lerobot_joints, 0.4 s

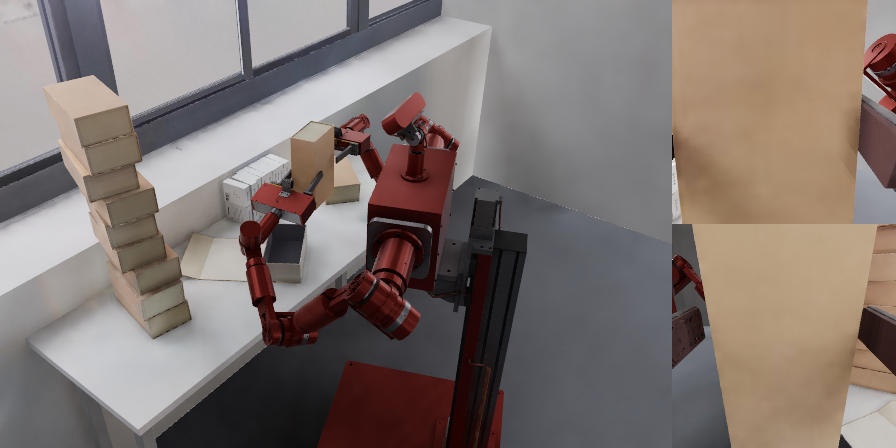R joints 123 -67 -62 -100 113 101 -38, 361 -268 357, 19 98 7, 98 -19 0, 94. L joints -128 -105 142 -78 -112 43 74, 381 -177 346, -23 -94 26, -97 24 0, 76. Torso joints 589. Base. Head -12 41. Camera -121 1393 1293, 21 -80 -56, -97 -26 0
{"right_j1.pos": 122.6, "right_j2.pos": -67.0, "right_j3.pos": -61.8, "right_j4.pos": -99.8, "right_j5.pos": 113.2, "right_j6.pos": 101.3, "right_j7.pos": -38.1, "right_grip.pos": 100, "left_j1.pos": -127.8, "left_j2.pos": -104.6, "left_j3.pos": 142.0, "left_j4.pos": -78.5, "left_j5.pos": -111.8, "left_j6.pos": 43.0, "left_j7.pos": 73.8, "left_grip.pos": 81, "t1.pos": 589.4, "forward.pos": 0.0, "left.pos": 0.0, "turn_left.pos": 0.0, "pan.pos": -12.0, "tilt.pos": 41.2}

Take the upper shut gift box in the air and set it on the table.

{"right_j1.pos": 128.3, "right_j2.pos": -58.1, "right_j3.pos": -57.7, "right_j4.pos": -94.6, "right_j5.pos": 120.5, "right_j6.pos": 104.9, "right_j7.pos": -31.9, "right_grip.pos": 100, "left_j1.pos": -127.8, "left_j2.pos": -104.6, "left_j3.pos": 142.0, "left_j4.pos": -78.5, "left_j5.pos": -111.8, "left_j6.pos": 43.0, "left_j7.pos": 73.8, "left_grip.pos": 38, "t1.pos": 589.4, "forward.pos": 0.0, "left.pos": 0.0, "turn_left.pos": 0.0, "pan.pos": -12.0, "tilt.pos": 41.2}
